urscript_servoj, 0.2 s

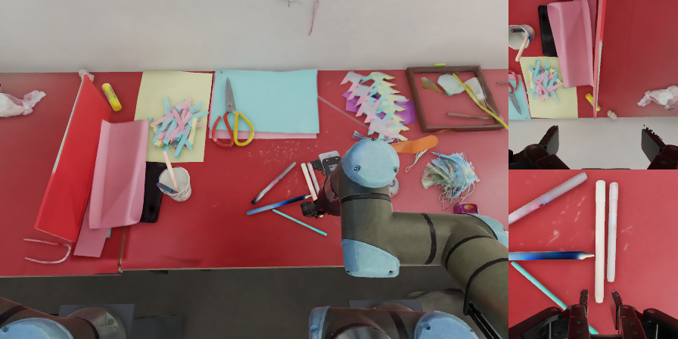R joints 87 -107 151 -138 -89 -196, 277 -196 37, 6 1 -100, 23 -97 0, 27. L joints 73 -126 113 -103 -83 -14, 372 380 406, 45 1 -89, 1 100 1, 87. Camera 70 -22 754, 41 -1 -91, -2 -100 1
servoj([1.5130, -1.8632, 2.6421, -2.4150, -1.5498, -3.4188]) # right
rq_move(177) # right
servoj([1.2684, -2.1999, 1.9638, -1.7938, -1.4412, -0.2431]) # left
rq_move(1) # left

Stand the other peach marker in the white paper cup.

servoj([1.5105, -1.8122, 2.6645, -2.4875, -1.5498, -3.4214]) # right
rq_move(179) # right
